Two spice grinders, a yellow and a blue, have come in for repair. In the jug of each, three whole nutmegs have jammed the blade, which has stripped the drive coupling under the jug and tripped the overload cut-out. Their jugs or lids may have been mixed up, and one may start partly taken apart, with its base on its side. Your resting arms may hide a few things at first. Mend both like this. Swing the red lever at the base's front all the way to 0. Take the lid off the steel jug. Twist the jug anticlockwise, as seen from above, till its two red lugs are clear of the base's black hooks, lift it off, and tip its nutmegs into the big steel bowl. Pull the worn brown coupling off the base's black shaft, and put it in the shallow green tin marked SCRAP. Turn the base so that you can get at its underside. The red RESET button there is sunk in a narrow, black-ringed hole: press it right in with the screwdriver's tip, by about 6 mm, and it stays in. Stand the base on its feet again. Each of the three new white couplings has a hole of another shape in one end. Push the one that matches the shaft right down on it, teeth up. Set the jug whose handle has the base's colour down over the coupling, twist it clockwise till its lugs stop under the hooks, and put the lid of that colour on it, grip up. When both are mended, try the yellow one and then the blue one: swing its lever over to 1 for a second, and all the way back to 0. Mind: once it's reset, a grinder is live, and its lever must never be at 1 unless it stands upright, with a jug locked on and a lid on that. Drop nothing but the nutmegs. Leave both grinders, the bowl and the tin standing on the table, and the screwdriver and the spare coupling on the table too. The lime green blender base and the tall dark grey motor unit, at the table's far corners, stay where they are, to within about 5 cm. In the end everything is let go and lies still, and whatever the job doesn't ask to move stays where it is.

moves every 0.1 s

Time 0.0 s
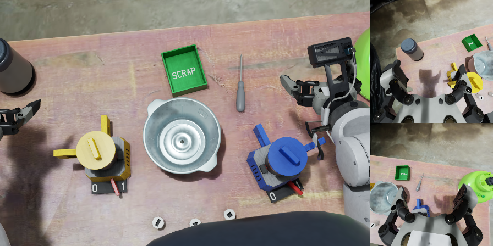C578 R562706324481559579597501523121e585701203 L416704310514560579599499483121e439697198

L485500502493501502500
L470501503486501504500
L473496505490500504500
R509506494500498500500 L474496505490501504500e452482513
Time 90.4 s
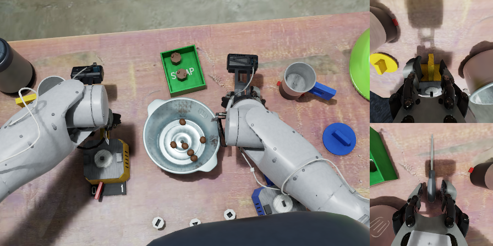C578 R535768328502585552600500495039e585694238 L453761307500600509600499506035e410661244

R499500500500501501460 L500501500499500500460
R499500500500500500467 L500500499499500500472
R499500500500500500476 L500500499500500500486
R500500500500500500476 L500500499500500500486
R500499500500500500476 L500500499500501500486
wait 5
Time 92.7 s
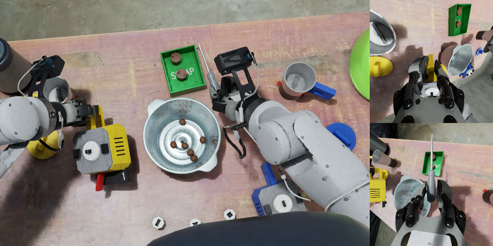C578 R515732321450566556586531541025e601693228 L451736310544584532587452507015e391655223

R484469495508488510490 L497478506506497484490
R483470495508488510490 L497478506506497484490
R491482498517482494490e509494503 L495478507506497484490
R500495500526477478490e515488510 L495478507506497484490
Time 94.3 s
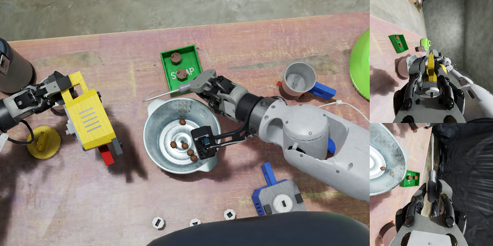C578 R505714318424541550480411542025e617673243 L446702316586505551513402486015e392663214

R483473495508490508490 L497485505503499490490
R486480497506493506490e497504500 L499494504501499497490
R488486497505495505490e495505499 L500496502
R491491498503497504490 L500496502
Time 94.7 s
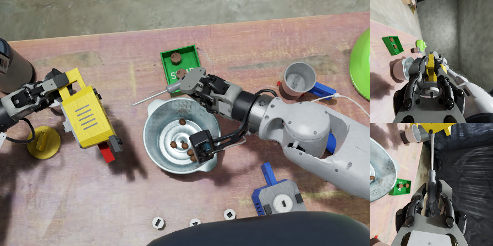C578 R499706316416530545484407532025e616674243 L446700317586500551509401485015e393664215

R492496498 L499496503
R490498497 L499497503
R489499496 L499496503
R489499495 L500495502
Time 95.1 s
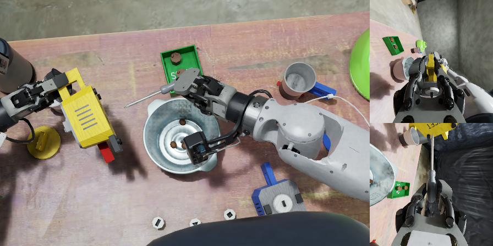C578 R496705315416529546485406531025e615675243 L446700317586500551509401485015e393665215

R491499496 L500495502
R491499495 L500496502
R492499496500499501490 L499496503
R492500496 L499496503
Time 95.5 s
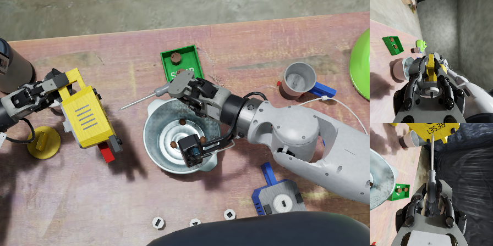C578 R494705314415528545485406531025e614676244 L446700317586500551509401485015e393665215

R495500497 L500496502
R497501499 L500496502
L500496502e503504500
L499496503
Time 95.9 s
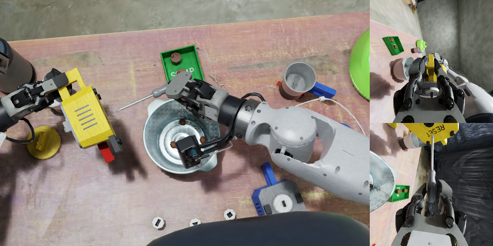C578 R493705314415528545485406531025e613676244 L446700317586500551509402485015e394665215

L500496503
L500496502
L500496502
L500496502
L499496502
L499496502
L499496502
L499496503
L499496503
L500497502
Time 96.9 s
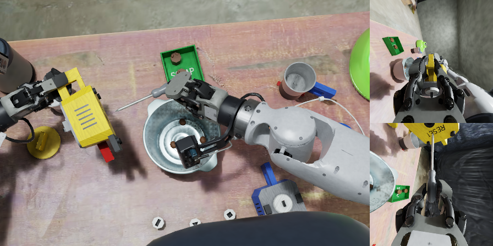C578 R492705314415528545486406531025e613676244 L445700317586500552509402485015e394665215

L501496502
L501496502
L500497502
L500497502
L500497502
R498501498 L500497502
R496503496500499500490 L500497502
R496503496 L500497502
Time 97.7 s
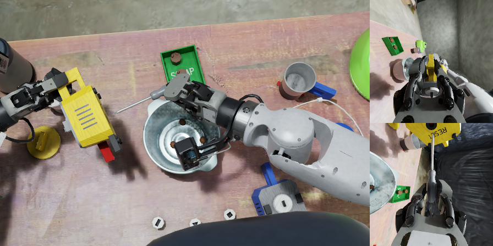C578 R492706313415528544485406531025e613677244 L446700317586499552508402485015e394665215

R495501498 L500497502
R494500498 L500498501
R495499498
R497500498
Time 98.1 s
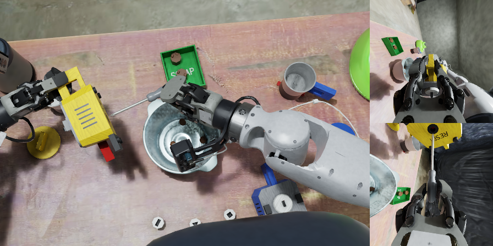C578 R490706312415528544485406531025e612677244 L446700317586499552508402485015e394665215

R499499499
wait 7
R500500501
R499500501
R496500500
R494500499
R492500497
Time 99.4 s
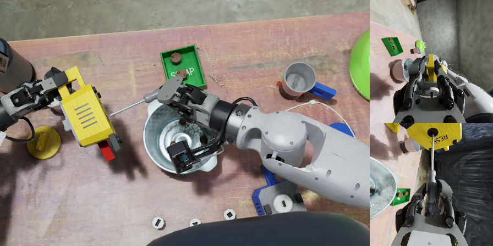C578 R489706311415528544485406531025e611678244 L446699317586499552508402485015e394665215

R492500497
R494500498
R494500497
R493500497
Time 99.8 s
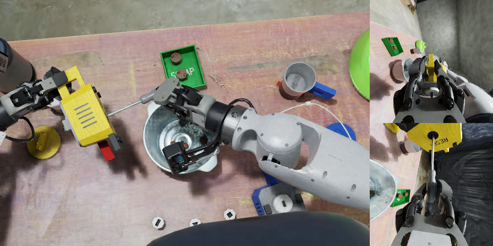C578 R487706311415528545485406531025e609679245 L445699317586499552508402485015e394665215

R494500496
R496500497
R497500498
R497500498
R498500498
R498500498
R498500498
R498500498
R498500498
R498500498
R499500498
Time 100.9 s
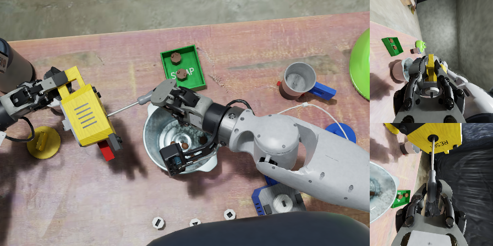C578 R486706310415528544485406531024e609679245 L446699317586499552508402485015e394665215

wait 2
R511500504
R522500509
R532501514500500499490
R537501516
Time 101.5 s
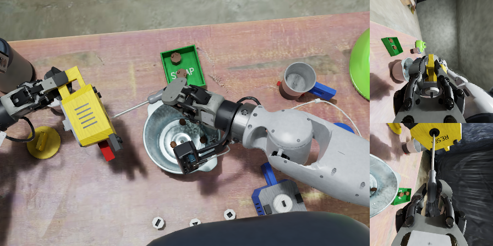C578 R492706311413528541485406532024e614676243 L446699317586499552508402485015e394665215

R538501504496500496490 L493508501500500506490
R537501490492499494490 L487515502499501512490
R532498486493499495490 L484516502499501513490
R516498480492499495490 L483516502499500514490
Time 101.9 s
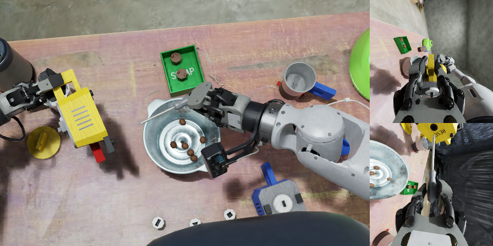C578 R504707307415538536478412541024e622670240 L442705318585512551522404486015e393663216

R502500472490498494490 L482519501499500516490
R495497473492498495490 L485516501499501514490
R492498476493499495490 L488514501500501512490
R487499474492499495490 L488515501500500512490
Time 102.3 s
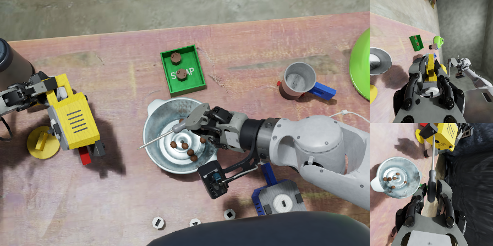C578 R502707296417548529471419550024e623669239 L437711318583527550538409487015e391660216

R482497470492498496490 L487517500499500513490
R487497481495498498490 L492510500499501509490
R487501481494498497490 L494511500499501509490
R485506477492499495490 L495516499499502512490
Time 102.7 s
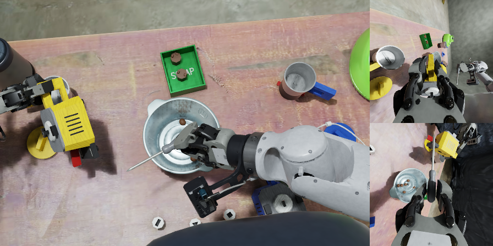C578 R497708287420556522465426558024e620671241 L433716318578540549551415488015e390658216

R480503472492498495490e483515505 L495518498499502513490
R480508473491498495490 L498518498499502514490
R479512475491499495490 L500521497498503515490
R481513479492499495490 L502519496498503513490e502503501
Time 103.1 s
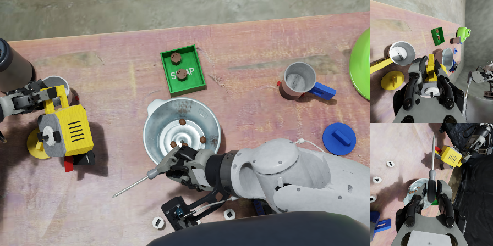C578 R489712274425565511457439566024e612678243 L432726317568558544569428489015e390657217

R481518481491498494490 L504518497498503512490e503504501
R482524484491499493490e478505516 L507519496498503512490
R482524485492499494490e479502517 L508519495498503512490
R485526489493499493490 L510516496498504512490
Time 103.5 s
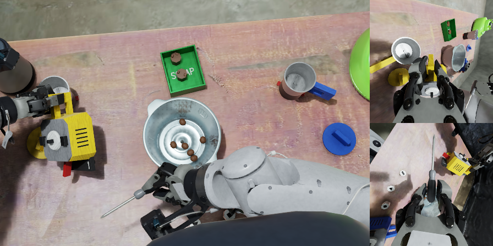C578 R483721265431573501450452572024e603681247 L434734315558571539580441488015e391658218

R485529491493500493490 L511515496497504512490
R484532491492500493490 L512515495497505512490
R490521494495500496490e485499511 L509509496498504508490
R490521494495500495490e484497513 L510508496498503507490
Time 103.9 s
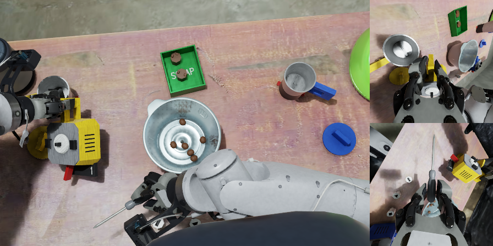C578 R477731261437577494447463576024e594683250 L438738314549580534587452486015e392659221

R489527495494499493490 L511511496497504510490
R485532493492499493490 L516514494496505512490
R490520496495500495490 L511508496498504508490
R490521496495500495490 L512507496498504507490
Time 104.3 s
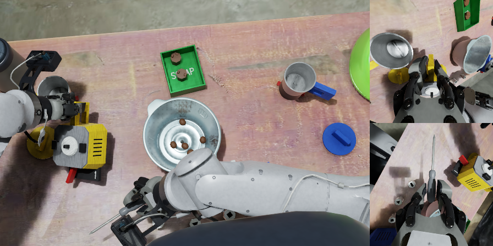C578 R473741258444582486443474578024e585684252 L443743313540587528592463484015e395660225

R487527492493500494490e475499509 L511511495496504510490
R485533490492500493490e470498509 L518512494496505512490
R491521497496499495490 L512507497498504508490
R491521497496500495490 L513507496497504508490
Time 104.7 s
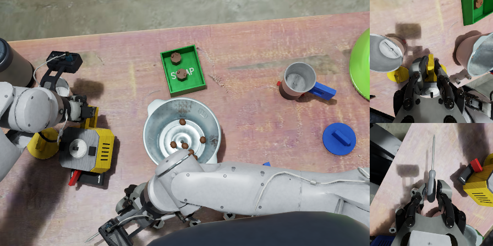C578 R468751253450584478441486579024e576685254 L448747311529593522595475481015e399661230

R488527495494500494490 L512511495496504512490
R487530492493500494490 L518512494496506511490
R489527493495500495490e472496504 L518513495496506512490e522510517
R492524495496500496490e477494505 L515514495496505514490e525510518
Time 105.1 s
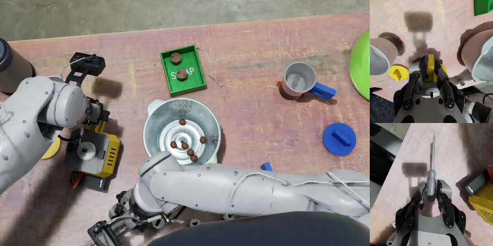C578 R463761249456585471440496580024e566685253 L454751310514598514596490475015e405663237

R497518501498499496490 L516511495496504510490
R499514504 L510511497497503507490
R500511504 L503512499498502506490
R502511503 L502512497499501505490
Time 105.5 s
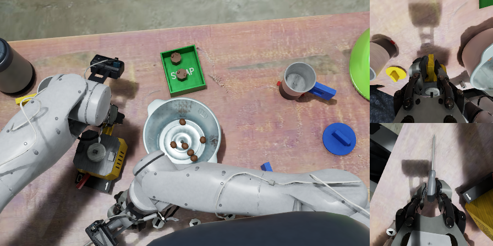C578 R462766249458586469439499579024e561684254 L458756309506599510596498472015e412666242

R502508502e498495505 L502508497499501503490
R502505502e499493507 L500507498
R503502505 L498508499
R503501506 L497508499
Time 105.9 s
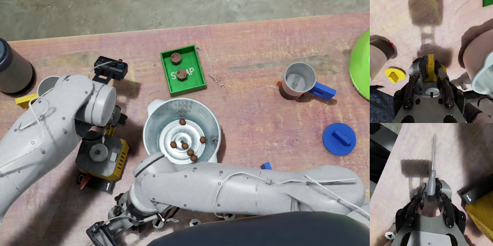C578 R462768248458585469439499579024e560683255 L459758309504599510596499471015e414666242

R502501505 L498509498
R502501505 L498510497
R502501504501501500523 L498508497499500501530
R502501504501501500523e501495505 L498505497499500501530
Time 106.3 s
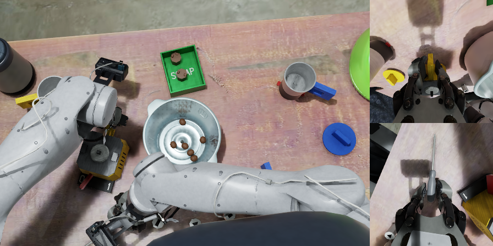C578 R462768249458585469439499579025e560683255 L459760309504599510596499471019e414667243

R503501504501501499520e501495505 L498503498500500501525
R504502506501500499505 L498503498500500501507
R502501505 L498503498
R503501505 L497503498
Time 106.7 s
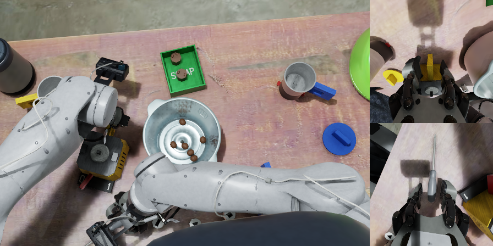C578 R462768249458585469439499580045e560682256 L459760309504599510596499471044e415667243

R503501505 L497503497
R503501504 L497503497
R502501504 L498503497
R503501504 L498502498
R503501504 L498502498
R503501504 L498502498
R503501505 L498502498
R503502505 L499502498
R502501504 L499501499
R502501503 L499501499
R502501503 L499501499
R502501503 L499501499
R502501503 L499501499
R502501503 L499501499
R502501503
R502501503
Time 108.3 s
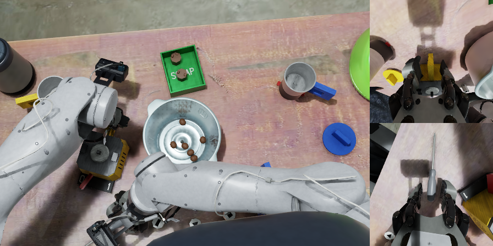C578 R463768249458585469439499580045e560682256 L459760309504599510596499471044e415667242

R501501502
hold
hold
hold
R503485503
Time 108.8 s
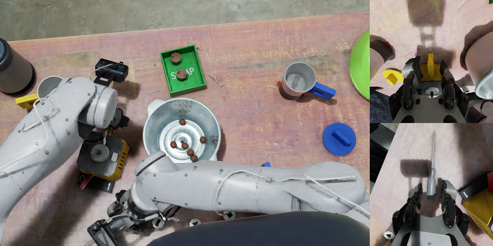C578 R463768250458586470440499580045e560682256 L458760308504599510596499471044e415667242

R507471505
R505473505
R509475506500504499500
R514471506499508497500
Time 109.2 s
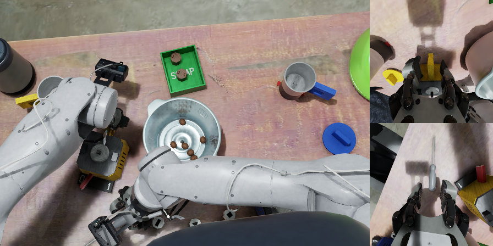C578 R467757251459586471443501582045e567679259 L458760308504599510596499471044e415667242

R509478505500506498500
R513480505500509497500
R519476505499515494500
R514481504499510497500
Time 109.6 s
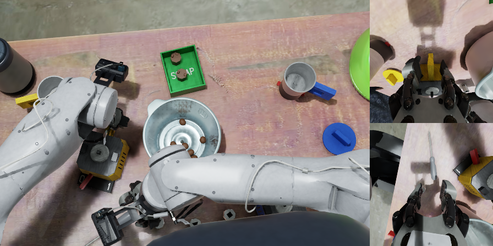C578 R472749253460589477456504590045e574678261 L458760308504599510596499471044e414667242

R514481504499510497500
R520477506498516494500
R524473507499518494500 L500485499
R526476508499518495500 L499470497
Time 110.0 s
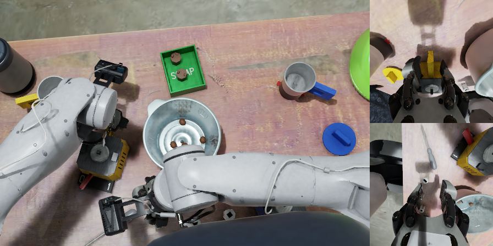C578 R480740256464592484478508597045e581677261 L458758307503600508596500471044e413666242

R529482507499518495500 L501463493499504502500
R530485508499518495500 L503464486498506504500
R519491504499510498500 L503478490499505503500
R518495503500509499500 L503484486497507504500
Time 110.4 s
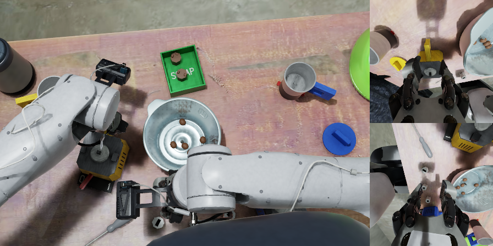C578 R490735259466594491498509600045e590675260 L459747301499600505594503465044e409661242

R523496504500513497500e520490500 L502483476495509507500
R522497504500512497500e518488502 L505482479496509506500
R526498507501513498500 L503490491497527503500e498480511
R533499508500517497500 L501496500497545501500e498477513
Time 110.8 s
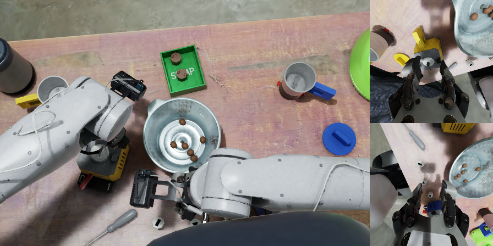C578 R499734262468595498519509598045e597672260 L460743294493600499578505437044e408657245

R524500505500511498500 L498497504499529501500
R523500505500511498500 L499498504499529500500
R529500506500516498500e523490492 L501498502498544499500
R523501505500512498500e518489496 L500498503499529500500
